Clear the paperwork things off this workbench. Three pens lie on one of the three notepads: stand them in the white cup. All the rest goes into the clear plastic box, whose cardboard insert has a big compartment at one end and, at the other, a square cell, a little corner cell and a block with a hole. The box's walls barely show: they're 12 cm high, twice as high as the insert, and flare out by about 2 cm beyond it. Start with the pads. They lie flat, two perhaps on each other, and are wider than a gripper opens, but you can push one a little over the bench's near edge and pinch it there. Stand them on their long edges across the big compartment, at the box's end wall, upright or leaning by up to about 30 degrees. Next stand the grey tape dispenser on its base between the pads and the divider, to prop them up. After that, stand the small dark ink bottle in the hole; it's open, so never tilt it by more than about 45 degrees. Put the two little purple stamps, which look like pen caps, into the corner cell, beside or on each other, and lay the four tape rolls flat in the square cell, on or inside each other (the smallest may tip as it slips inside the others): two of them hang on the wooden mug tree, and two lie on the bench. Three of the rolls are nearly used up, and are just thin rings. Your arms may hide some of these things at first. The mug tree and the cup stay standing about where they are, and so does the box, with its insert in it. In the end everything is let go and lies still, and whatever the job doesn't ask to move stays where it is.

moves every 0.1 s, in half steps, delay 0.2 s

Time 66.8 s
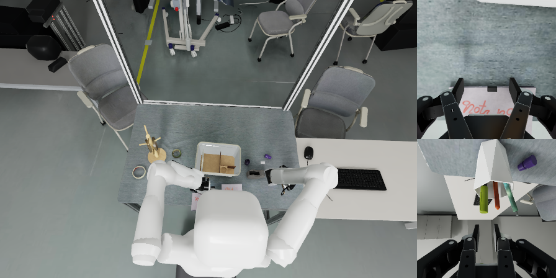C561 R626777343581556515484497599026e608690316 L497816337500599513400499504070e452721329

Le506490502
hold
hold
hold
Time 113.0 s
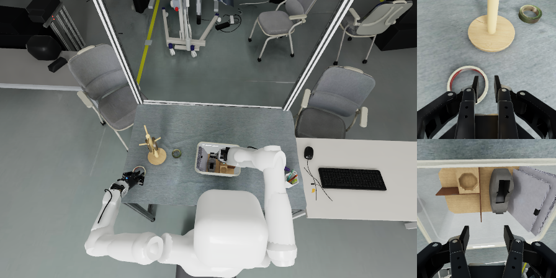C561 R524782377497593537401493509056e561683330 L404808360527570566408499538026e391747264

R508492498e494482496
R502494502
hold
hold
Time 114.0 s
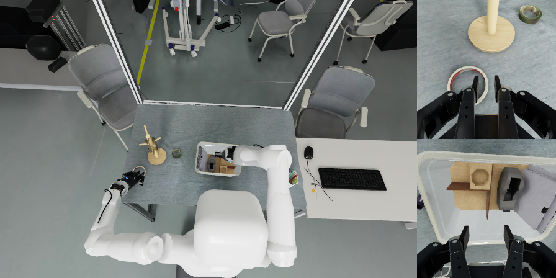C561 R533781379492593536400491500056e566680329 L404808360527570566408499538026e391746264

R569516511500490504500
R568518505500492504500e562518493
R570518503500494504500e564520491
R566514499500494506500
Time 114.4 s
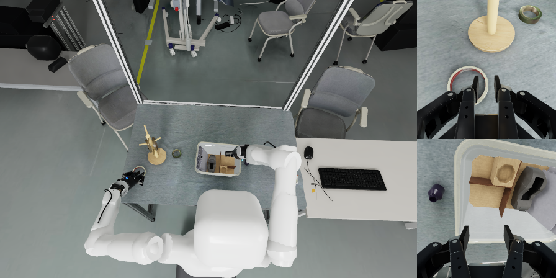C561 R546783382487593535401490490056e576681329 L404808360527570566408499538026e391746264

R568512497500492506500
R570512497500490504500
R572514497500490502500
R566524497502484500500e551530484
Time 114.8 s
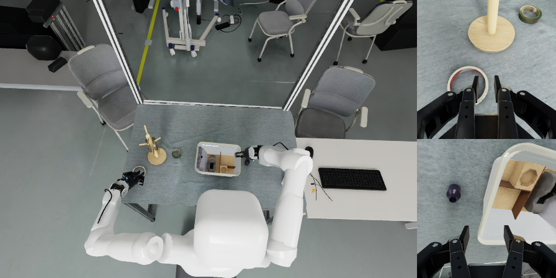C561 R558785382480592534403485483056e587684326 L404808360527570566408499538026e391746264

R562532499502480496500e547540486
R540546500504480492500
R520548503506482490500
R506544500504484490500
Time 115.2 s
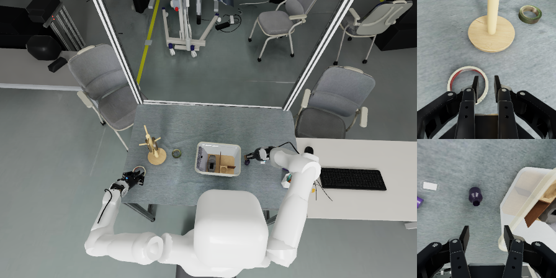C561 R570790382478591534405489469056e593689325 L404808360527570566408499538026e391746264

R504526498502492494500
R500522498502492494500e504522500
R500524502502492492500e502526500
R498524500500496494500
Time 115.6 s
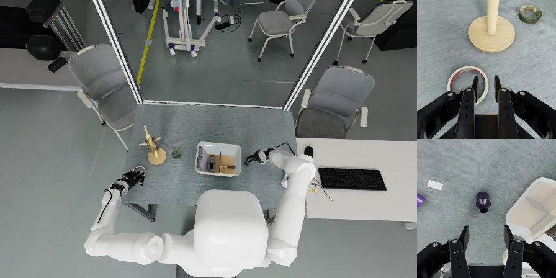C561 R570796383481592534408496460056e592695325 L404808360527570566408499538026e391746264

R498520500502494496500
R498518500502494496500
R498520500502494496500
R498518500502494496500
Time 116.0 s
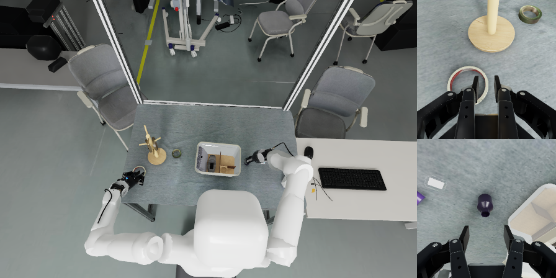C561 R570800383483592535410499457056e591698326 L404808360527570566408499538026e391746264

R500516498500496496500
R500510498
R500506498
R502504498
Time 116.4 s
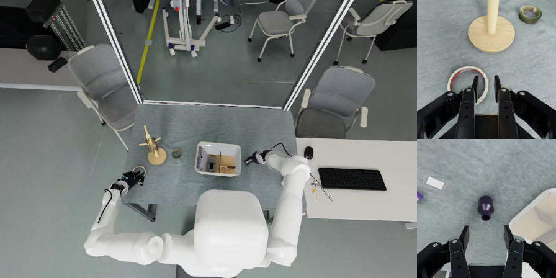C561 R570802384484592535411501455056e590700326 L404808360527570566408499538026e391746264

R502504498
R502504498
R500504498
hold
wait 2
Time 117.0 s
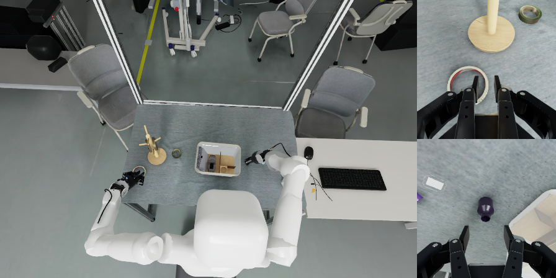C561 R570802384484592535411501455056e589702326 L404808360527570566408499538026e391746264

hold
R500522502
R498542506
R494554504
R492554504
R494546500
R494540500
